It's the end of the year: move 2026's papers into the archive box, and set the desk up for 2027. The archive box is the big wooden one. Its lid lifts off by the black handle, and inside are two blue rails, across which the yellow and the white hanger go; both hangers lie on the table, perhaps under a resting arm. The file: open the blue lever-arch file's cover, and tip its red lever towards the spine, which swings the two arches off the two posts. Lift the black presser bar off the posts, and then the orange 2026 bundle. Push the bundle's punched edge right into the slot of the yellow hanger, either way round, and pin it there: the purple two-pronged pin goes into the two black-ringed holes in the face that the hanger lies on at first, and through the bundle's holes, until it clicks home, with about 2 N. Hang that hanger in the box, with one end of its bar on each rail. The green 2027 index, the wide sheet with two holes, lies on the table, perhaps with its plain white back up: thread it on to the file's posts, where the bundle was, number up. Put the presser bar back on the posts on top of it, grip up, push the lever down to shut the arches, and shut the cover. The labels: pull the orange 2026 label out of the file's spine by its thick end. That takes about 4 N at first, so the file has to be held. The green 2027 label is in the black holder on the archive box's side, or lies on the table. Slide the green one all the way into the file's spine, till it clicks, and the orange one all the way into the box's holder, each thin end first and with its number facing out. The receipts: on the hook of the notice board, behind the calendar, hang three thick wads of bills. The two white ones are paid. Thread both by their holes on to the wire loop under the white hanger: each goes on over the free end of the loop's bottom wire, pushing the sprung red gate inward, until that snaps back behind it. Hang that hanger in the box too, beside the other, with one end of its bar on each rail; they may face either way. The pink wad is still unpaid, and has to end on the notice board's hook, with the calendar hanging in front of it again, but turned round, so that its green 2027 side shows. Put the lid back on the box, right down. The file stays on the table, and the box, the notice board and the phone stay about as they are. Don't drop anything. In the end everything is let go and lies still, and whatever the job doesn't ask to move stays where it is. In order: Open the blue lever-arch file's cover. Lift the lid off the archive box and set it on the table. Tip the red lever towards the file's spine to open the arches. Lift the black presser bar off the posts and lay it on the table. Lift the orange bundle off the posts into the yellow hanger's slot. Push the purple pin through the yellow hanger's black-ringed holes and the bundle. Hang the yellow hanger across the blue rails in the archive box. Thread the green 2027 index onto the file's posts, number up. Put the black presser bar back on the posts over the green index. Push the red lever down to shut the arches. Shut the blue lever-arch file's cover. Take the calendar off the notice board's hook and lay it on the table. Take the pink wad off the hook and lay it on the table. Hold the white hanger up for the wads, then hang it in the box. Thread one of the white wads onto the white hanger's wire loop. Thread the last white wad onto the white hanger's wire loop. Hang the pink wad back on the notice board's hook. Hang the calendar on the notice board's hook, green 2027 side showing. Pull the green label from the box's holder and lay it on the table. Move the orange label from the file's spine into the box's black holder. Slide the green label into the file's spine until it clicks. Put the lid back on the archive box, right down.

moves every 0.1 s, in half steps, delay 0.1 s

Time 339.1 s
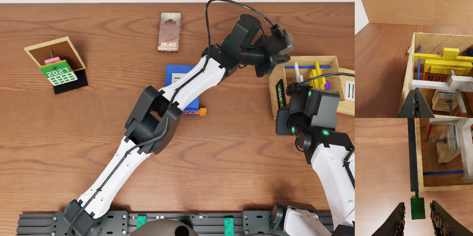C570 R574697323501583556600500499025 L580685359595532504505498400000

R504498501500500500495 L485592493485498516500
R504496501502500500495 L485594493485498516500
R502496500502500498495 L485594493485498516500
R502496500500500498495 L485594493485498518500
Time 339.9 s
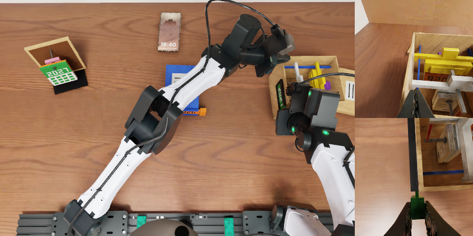C570 R574697323501583556600500499012 L580685359595532504505498400000

R502498500500500500495 L485594493485498516500
R502494486502498500495 L483596491485498518500
R502492476502498500509 L483596493483498517500
R500494474 L485594493485498518500
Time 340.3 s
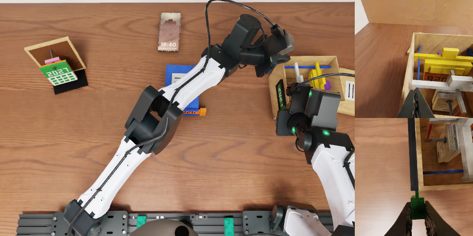C570 R574697322500583556600500499011 L580685359595531504505498400000

R502496478 L485592493485500516500
R501496480 L485592493485500516500
R501496480502502498500 L485592493485498516500
R502496486 L485592493485498516500
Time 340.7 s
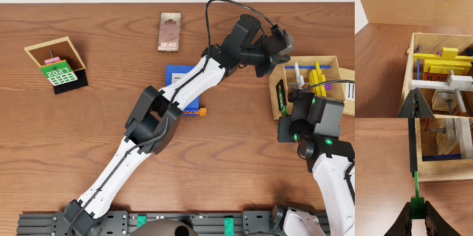C570 R574697318500583556600500500012 L580685358595531504504498400000

R500498486 L485594495485498516500
R498500486 L485594493485498516500
R499500484 L485594495485498518500
R498500488 L485596495485498518500
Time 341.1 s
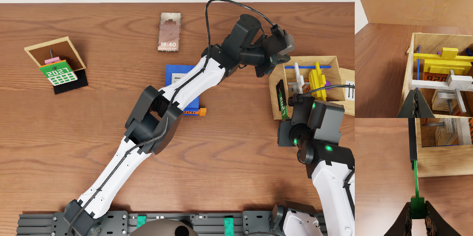C570 R574697316501583556600500499012 L580685358595531504504498400000

R499500492 L485592495485498516500
R499500496 L485592495485498516500
L485592493485498516500
L485594495485498516500
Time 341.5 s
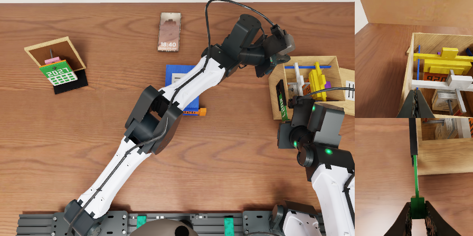C570 R574697315501583556600499499012 L580685358595531504504498400000

L485594495485498516500
L485594495485498518500
L485594495485498516500
L485592495485498516500
L485594495485498516500
R500500486 L485594495485498516500
R501500472 L485592495485498516500
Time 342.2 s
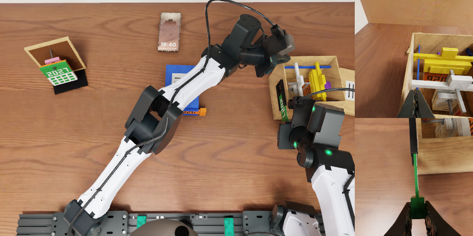C570 R574697314501583556600499499012 L580685358595531504504498400000

R500502464 L485594495485498516500
R500502464 L485594495485498516500
R500504465 L485594495485498516500
R499504469 L485594495485498516500
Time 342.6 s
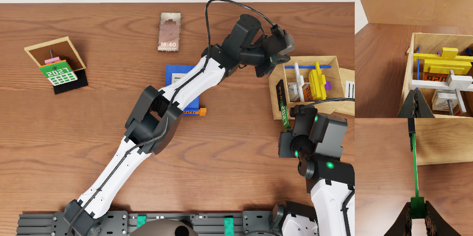C570 R574696308502582557600500498012 L580685358595531504504498400000

R500506474 L485594495485498516500
R499506484 L485594495485498518500
R498506486496498501500 L485594495485498518500
R499506484 L485592495485498516500
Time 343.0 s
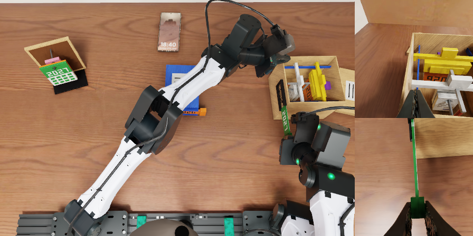C570 R574696305502582557600499497012 L580685358595531504504498400000

R499506482 L485592495485498516500
R499504482 L485594495485498516500
R497506483498494502500 L485594495485498516500
R494508489498494502500 L485594495485498516500
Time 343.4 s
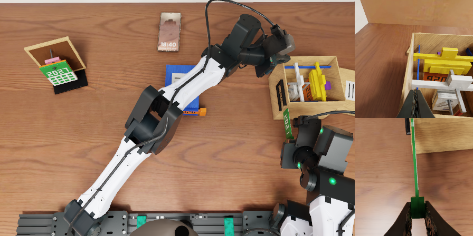C570 R575696302503582557600499495012 L580685358595531504504498400000

R490508496498492502500 L485594495485498516500
R490508498497492504500 L485594495485498516500
R490508498497494504500 L485594495485498518500
R490508498497494504500 L485594495485498518500
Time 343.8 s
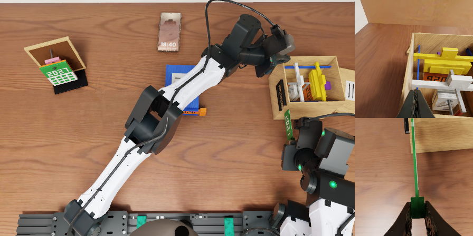C570 R575696301504582558600498496012 L580685358595531504504498400000

R492508497497496504500 L485592495485498516500
R494506497 L485592495485498516500
R496504499 L485592495485498516500
L485594495485498516500
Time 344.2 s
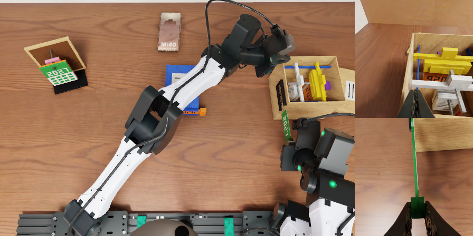C570 R574696301501582557600500498012 L580685358595531503504498400000

L485594495485498516500
L485594495485498516500
L485594495485498516500
R496500499500496500500 L488564496490500511500
R492502499500490500500 L490534496495500505500
R490504496500488500500 L494506497500502500500
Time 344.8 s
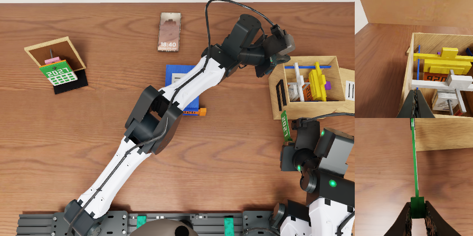C570 R574697301500582557600500499012 L580685358595531503504498400000

R490504496500488500500 L494498497
R485506495500482500500 L497470495503504496500
R479508494500476500500 L497440495505504493500
R475510494498472500500 L499410496510506489500
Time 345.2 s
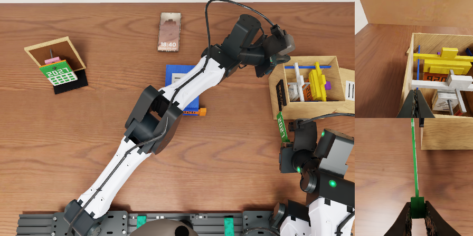C570 R572698300496583556600500506012 L580685358595531503504499400000

R479508494498474500500 L501402496510506487500
R471508493500468500500 L489406502510504489500
R463510492502458500500 L474422508507502493500
R453510490502450500500 L450416506510502491500
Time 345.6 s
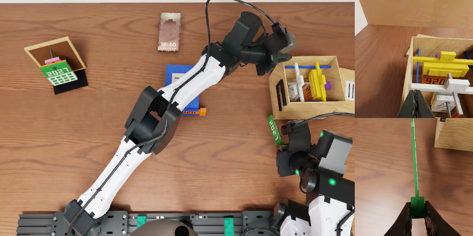C570 R568699299488583554598501520012 L580683358595532503504497400000

R447510491502444500500 L430398505514502488500
R453508492504448501500 L416404492515506492500
R455508493504452501500 L412414481514508498500
R457506491504454501500 L413434472514510500500
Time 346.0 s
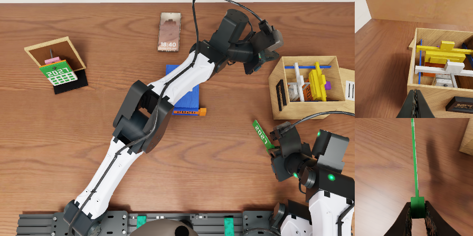C570 R563702298476584549591501542012 L570682359594534504505496400000

R467504492504466501500 L437444473514510500500
R468502495504468501500 L436454473512510500500
R468502497506466501500 L428456472512510502500
R466504496506462501500 L416458470513512504500
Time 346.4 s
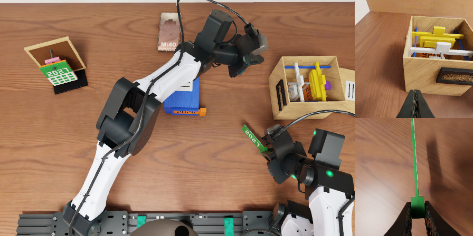C570 R558703297468583545582501557012 L559684356592540502504496400000

R474500500506472501500 L436442481516510499500
R473494504508470499500 L438442480519510497500
R472490508510468500500 L432450471514512498500
R470488511510464500500 L418460466514512502500
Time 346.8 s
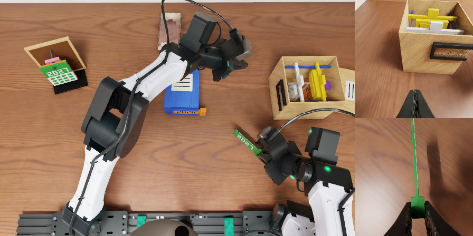C570 R555704296462583540573501568012 L548686353589546500502496400000

R477484514512472500500 L438452480514510498500
R477480516512472500500 L438452482516510499500
R474478520514468498500 L434456473516510499500
R470478521514464498500 L420464469514512502500
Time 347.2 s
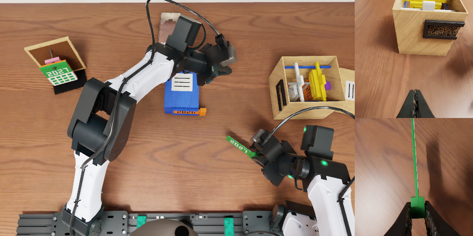C570 R551706295456583534563501578012 L536688350586551498500496400000

R478478521514472500500 L442456480514510498500
R477482516512472500500 L444458485518510499500
R473484516512470500500 L437466479518510501500
R469486515512466500500 L419474476517508507500
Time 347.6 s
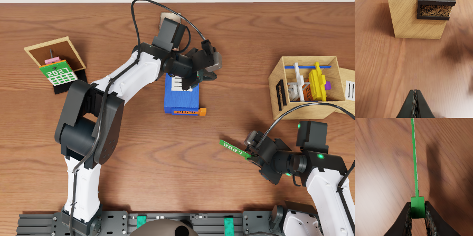C570 R548706294452583528551501586012 L526690347582556496498495400000

R475484516512474502500 L435468487518506503500
R475486516512472502500 L437470488520508503500
R471486515512470502500 L432474481517508505500
R467488515510466502500 L419480476517508507500
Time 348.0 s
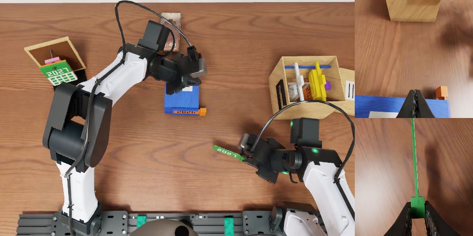C570 R544708293448583521539501592012 L515693343579562494497495400000

R475486516512474502500 L439472486518508503500
R475486518512472502500 L439474486518508503500
R471488515512470502500 L434478481515508505500
R465492513510466504500 L419484476513506508500
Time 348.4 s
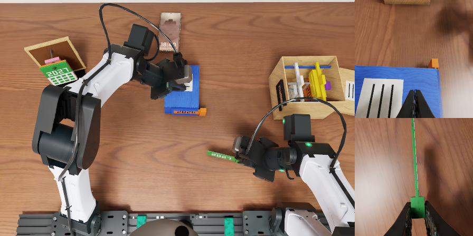C570 R541709292446583514526501597012 L504695340575566493495495400000

R473488514510474504500 L439478486515506505500
R469490515510468504500 L470472495518506499500
R463494516512462504500 L492466499519506497500
R469508505508470503500 L503474494513506496500
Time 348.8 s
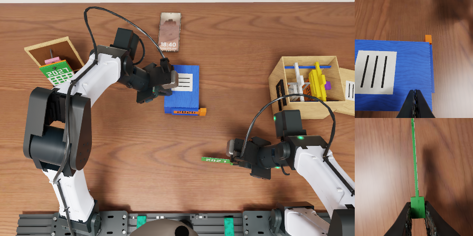C570 R537710292444583505511501599012 L495697338571570492494495400000

R482514499506482503500 L507480493511506496500
R491518494502490502500 L511486492509506495500
R492520487495494503500 L512488490507506497500
R492520487497496504500 L510492491507506497500
